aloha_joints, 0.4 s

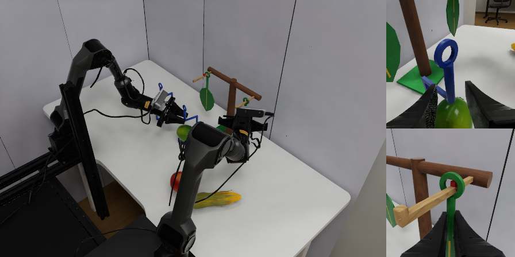R joints 10 111 -53 -30 -55 16, 480 -121 226, 81 58 -5, 58 -82 0, 8. L joints -7 119 -42 56 -66 -15, 380 93 118, 51 -83 -25, -85 -52 1, 34. Camera -341 -748 1080, 50 54 -68, 74 -68 0
[-0.122, 2.080, -0.738, 0.984, -1.148, -0.258, 0.35, 0.179, 1.931, -0.924, -0.531, -0.957, 0.283, 0.08]

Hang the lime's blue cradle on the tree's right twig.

[-0.128, 2.080, -0.739, 0.975, -1.148, -0.247, 0.33, 0.179, 1.929, -0.923, -0.531, -0.953, 0.282, 0.00]
